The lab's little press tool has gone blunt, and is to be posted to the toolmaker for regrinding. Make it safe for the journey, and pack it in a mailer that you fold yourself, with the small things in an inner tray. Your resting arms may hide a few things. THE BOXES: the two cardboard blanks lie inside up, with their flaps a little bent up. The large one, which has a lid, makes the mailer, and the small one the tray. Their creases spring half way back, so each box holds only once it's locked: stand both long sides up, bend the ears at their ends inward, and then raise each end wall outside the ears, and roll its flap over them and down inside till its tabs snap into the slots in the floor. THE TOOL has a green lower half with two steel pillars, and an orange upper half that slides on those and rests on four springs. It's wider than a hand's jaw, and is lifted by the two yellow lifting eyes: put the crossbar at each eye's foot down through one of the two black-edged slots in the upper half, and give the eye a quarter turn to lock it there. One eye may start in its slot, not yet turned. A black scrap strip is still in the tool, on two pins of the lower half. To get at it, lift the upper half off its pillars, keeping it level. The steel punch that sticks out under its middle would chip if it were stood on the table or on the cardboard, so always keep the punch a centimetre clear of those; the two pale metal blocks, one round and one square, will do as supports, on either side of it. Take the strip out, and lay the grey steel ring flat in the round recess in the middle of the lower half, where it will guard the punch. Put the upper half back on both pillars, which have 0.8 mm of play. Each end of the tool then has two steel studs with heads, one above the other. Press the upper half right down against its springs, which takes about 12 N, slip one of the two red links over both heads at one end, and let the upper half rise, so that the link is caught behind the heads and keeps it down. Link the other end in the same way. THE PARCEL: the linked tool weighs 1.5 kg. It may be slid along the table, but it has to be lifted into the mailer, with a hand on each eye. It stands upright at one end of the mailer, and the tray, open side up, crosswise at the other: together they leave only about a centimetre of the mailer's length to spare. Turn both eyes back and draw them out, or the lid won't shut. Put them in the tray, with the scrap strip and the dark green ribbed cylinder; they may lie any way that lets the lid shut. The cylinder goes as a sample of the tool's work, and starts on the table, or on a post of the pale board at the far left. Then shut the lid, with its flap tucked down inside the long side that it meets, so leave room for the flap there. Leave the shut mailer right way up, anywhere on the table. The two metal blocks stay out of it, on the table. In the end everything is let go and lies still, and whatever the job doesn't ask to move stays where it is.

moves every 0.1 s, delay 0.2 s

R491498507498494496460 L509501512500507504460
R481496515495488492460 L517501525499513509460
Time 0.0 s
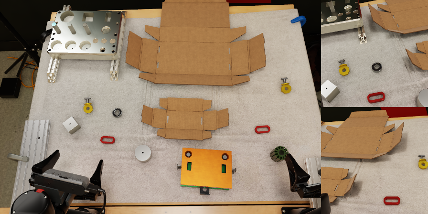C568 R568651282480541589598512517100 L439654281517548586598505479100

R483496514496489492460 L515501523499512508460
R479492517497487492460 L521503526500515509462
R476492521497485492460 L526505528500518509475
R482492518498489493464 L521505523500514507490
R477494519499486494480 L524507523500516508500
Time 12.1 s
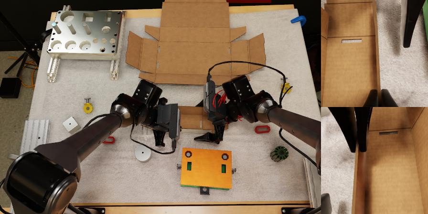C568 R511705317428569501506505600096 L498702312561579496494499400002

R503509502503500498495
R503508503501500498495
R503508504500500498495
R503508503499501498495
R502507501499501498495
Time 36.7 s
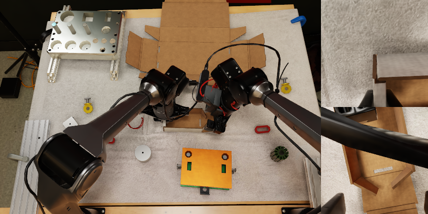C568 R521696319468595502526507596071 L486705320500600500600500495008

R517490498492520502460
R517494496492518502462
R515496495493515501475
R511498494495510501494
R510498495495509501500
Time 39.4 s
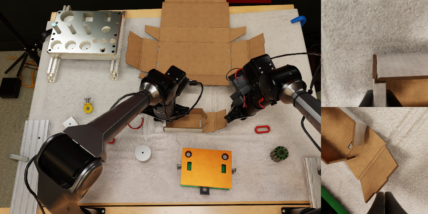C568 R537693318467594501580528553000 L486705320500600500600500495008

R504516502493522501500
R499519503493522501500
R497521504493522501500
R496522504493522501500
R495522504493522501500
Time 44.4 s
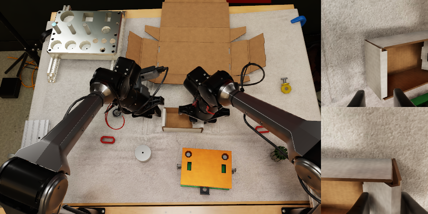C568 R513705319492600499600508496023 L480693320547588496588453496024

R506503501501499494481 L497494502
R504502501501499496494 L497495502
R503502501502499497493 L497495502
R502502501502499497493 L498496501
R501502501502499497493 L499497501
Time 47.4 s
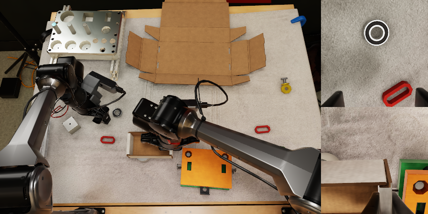C568 R491686293502600502600498498008 L436694320519598496582482446062

R466509468498500504493 L459508493502514510500
R464511468498500504493 L459508495503514510500
R464512468498500504493 L459507496503515510500
R466512470498500504493 L461507496503514509500
R475507478498500504493 L472506497502510507500
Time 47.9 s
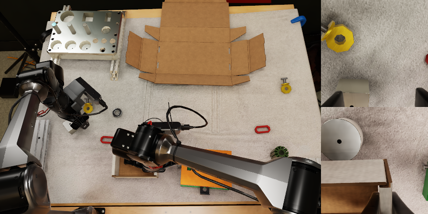C568 R480692281503600502600497499008 L419695318507600498572493430062

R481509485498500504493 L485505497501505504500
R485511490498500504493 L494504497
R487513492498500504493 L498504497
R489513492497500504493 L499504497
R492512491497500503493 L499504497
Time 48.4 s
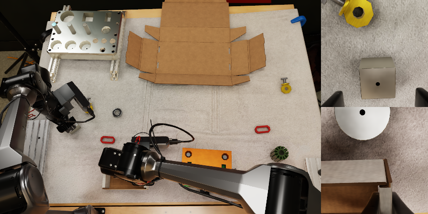C568 R473699275502600502600498499008 L411696318502600501564499423062

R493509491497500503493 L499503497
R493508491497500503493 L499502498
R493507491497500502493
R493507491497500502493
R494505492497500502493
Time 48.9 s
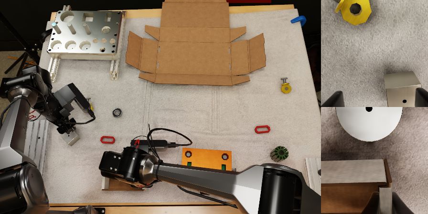C568 R472704274502600503600498499008 L411697317501600500564499423062

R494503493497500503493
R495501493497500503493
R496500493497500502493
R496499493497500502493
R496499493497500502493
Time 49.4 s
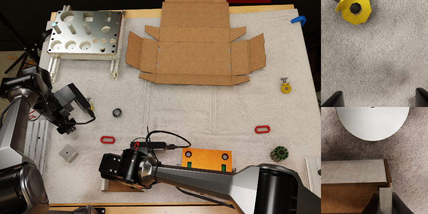C568 R471706274501600503600499499008 L411697317500600500564500423062

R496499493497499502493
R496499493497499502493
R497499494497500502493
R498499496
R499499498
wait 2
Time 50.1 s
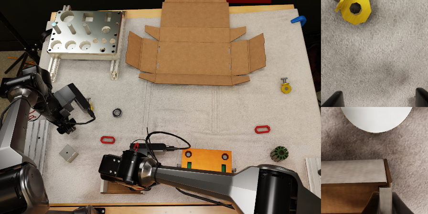C568 R470706272500600500600500499008 L411697317500600500564500423062

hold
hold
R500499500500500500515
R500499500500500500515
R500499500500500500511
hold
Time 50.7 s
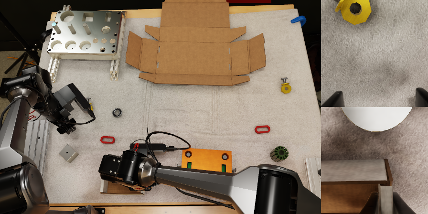C568 R470706272500600500600500499015 L411697317500600500564500423062

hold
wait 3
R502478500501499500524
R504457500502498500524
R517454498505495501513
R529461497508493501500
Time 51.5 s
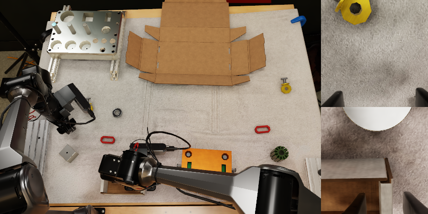C568 R470703272500600500600500499038 L411697317500600500564500423062

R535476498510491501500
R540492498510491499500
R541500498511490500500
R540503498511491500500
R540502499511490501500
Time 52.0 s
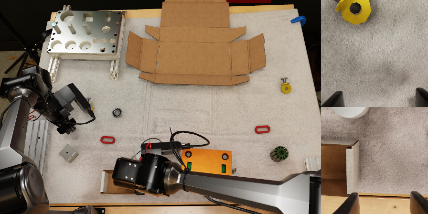C568 R484690269497600509600502509045 L411697317500600500564500423062

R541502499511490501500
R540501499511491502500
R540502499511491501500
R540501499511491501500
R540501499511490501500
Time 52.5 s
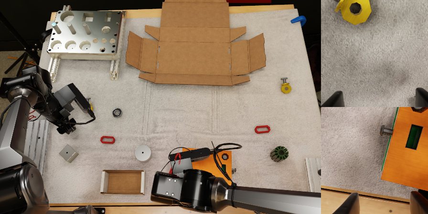C568 R500690267493598519598503520045 L411697317500600500564500423062

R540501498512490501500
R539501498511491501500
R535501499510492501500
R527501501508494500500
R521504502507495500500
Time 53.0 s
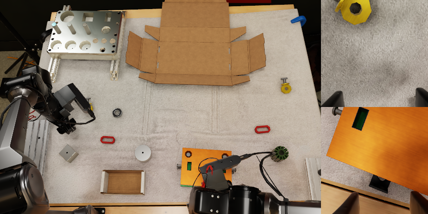C568 R519690264487595530594502533045 L411697317500600500564500423062

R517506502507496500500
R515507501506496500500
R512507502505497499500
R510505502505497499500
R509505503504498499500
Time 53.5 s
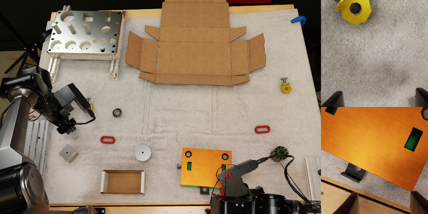C568 R527692264485593534592501538045 L411697317500600500564500423062

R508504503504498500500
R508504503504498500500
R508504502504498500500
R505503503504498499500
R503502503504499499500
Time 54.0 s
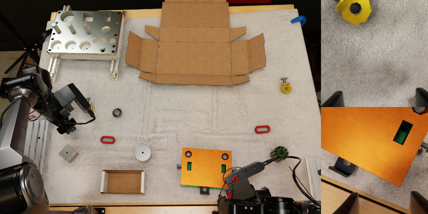C568 R530693263483592536592501540045 L411697317500600500564500423062

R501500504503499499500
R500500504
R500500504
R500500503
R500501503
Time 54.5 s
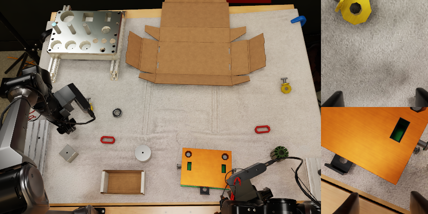C568 R531694263483591537591500542045 L411697317500600500564500423062

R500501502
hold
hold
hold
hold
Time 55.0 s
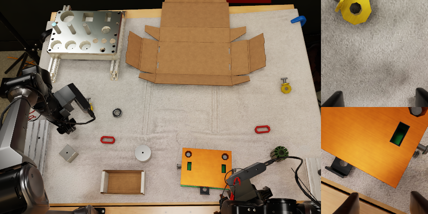C568 R531693264483591538591500542045 L411697317500600500564500423062

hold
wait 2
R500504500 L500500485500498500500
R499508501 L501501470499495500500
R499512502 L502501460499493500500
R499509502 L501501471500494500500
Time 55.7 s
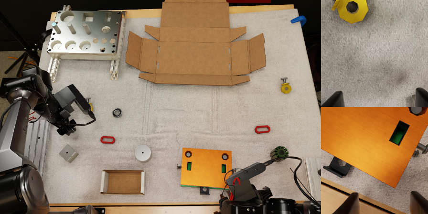C568 R531695264483591538591499542045 L411697313500600500565500424062

R498509502 L500501471500494500500
R498509503 L499500467500494501500
R498511504 L500501459500493500500
R498508503 L500501470500494500500
R496506507 L500501484500497500500
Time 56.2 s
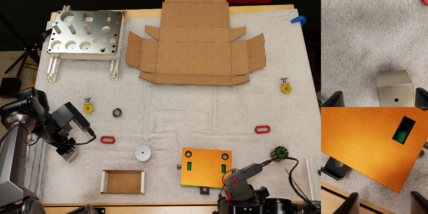C568 R530699265483591539591498542045 L412697298500600500571500430062

R494506512 L500500495
R485500520501503503500
R477494524502504506500
R475492524501504506500
R474489525502505506500
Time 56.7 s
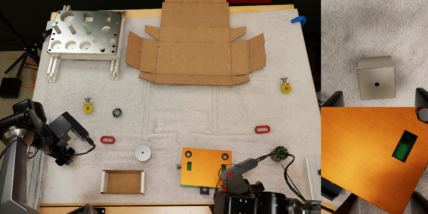C568 R528702269485591540591497541045 L411697295500600500573500432062

R474489525501505506500
R474489524501505505500
R474489525501505505500
R474489525501504506500
R479490519501503506500
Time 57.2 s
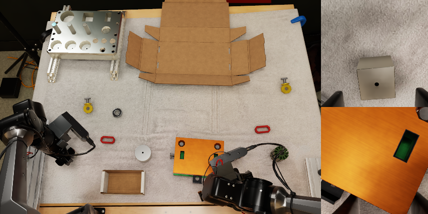C568 R522702277487590541593497536046 L411697295500600500573500432062

R480490518501503506500
R480490517501503506500
R480490517501503505500
R483490514501503505500
R484489513501503505500
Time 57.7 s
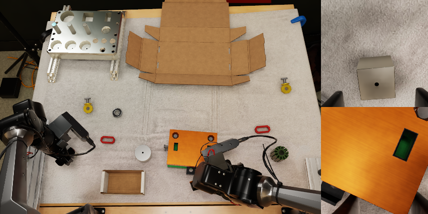C568 R518702283488590541594498533046 L411697294500600500573500432062

R485489513501502506500
R484489514502502506500
R484490514502502505500
R484490514502503505500
R485489513502503505500
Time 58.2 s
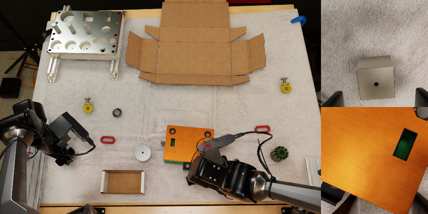C568 R516702285488590541595498532046 L412697294500600500573500432062

R487489511502502505500
R489489509502502505500
R489489508502502505500
R489489508502502505500
R489489508502502505500
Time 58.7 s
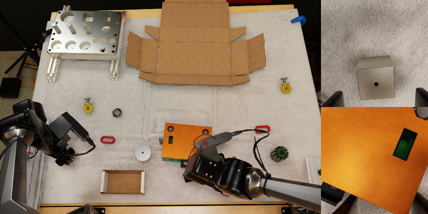C568 R515702286488590541595498531046 L412697294500600500573500432062

R491490507501501505500
R493492505501501504500
R495494503501500503500
R497496501
R499498500
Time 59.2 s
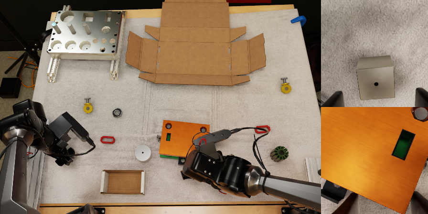C568 R512700288486589543595500530046 L412697294500600500573500432062

hold
hold
hold
hold
hold
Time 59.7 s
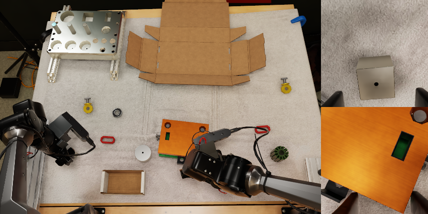C568 R512699289485589543596501530046 L412697294500600500573500432062

hold
R509496488498500499500 L500507501500498500500
R518491477497500497500 L499514501500497500500
R527488468495499495500 L498520502500496500500
R529498470495499492500 L498517503500496500500
R536506489494500490500 L498517503501497500500
R541509507493501491500 L498519503
R545508518493502491500 L498522503
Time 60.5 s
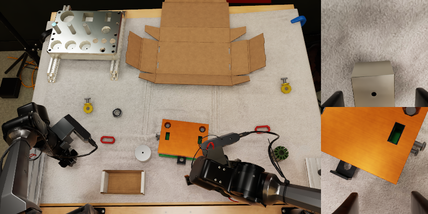C568 R515692283482589543595505530046 L412702294501600499575499434062

R537509511493500492500 L499517503
R536511511492500492500 L499510504
R538512513491500493500 L499504504
R542512518491500493500 L499502503
R534512511492499494500 L499502503
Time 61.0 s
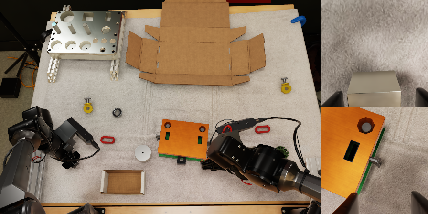C568 R526690292486591540597503526046 L411708294501600499576499435062

R532511510491499494500 L499502502
R533510513491500495500 L499501502
R536509518490500495500
R528510511491500495500
R528511511490499496500
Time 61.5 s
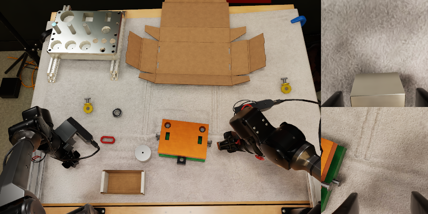C568 R540689305490593536597502522046 L411708294500600500576500435062

R530512513489500496500
R534512517489500496500
R525512510490500497500
R525513510489500497500 L501500501500499500494
R527515512489500498500 L501500501500499500494
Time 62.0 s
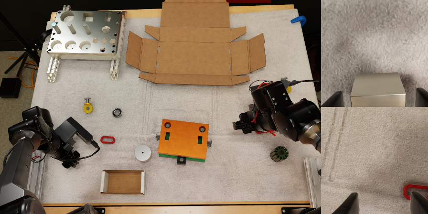C568 R550689314493594532598500520046 L411708294500600500576500435062

R531516516488500498500 L500500500500500500488
R523515508489500499500 L500500500500500500488
R523516509489500499500 L500500500500500500488
R525517511489500499500 L500500501500500500488
R529518515489501499500 L500500500500501500488
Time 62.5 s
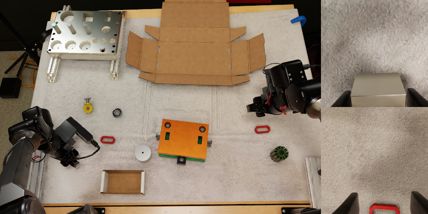C568 R560691325496596528598499517046 L411709294500600500577499436045

R521516508490500499500 L500500500500500500488
R521515508489500500500 L500500500500500500494
R523516511489500500500 L500500500500500500494
R526517514488501500500 L500500500500500500494
R520516508489501501500 L500500500500500500504
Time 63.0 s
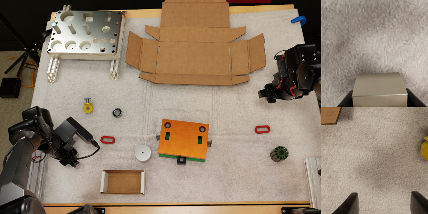C568 R572693336499597522599498515046 L411709294500600500577499436038

R516515504490500501500
R513514502490500501500
R512514502490500501500
R510514499491500501500
R507513496491500502500
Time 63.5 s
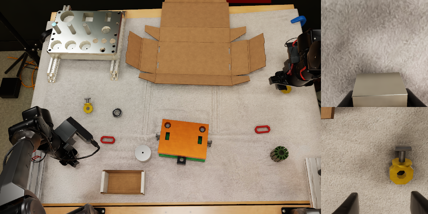C568 R580695344500598518599497513046 L411709294500600500577499436038

R505513494491500502500
R504513494492500502500
R503513493492499502500
R503512493492499502500
R502512493492499502500
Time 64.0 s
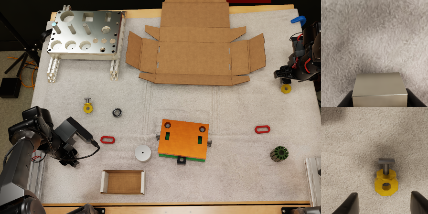C568 R584696348501599516599497511046 L411709294500600500577499436038

R500512491492500502500
R498512489492500502500
R497511487493499502500
R497511487493499502500
R497511487493499502500
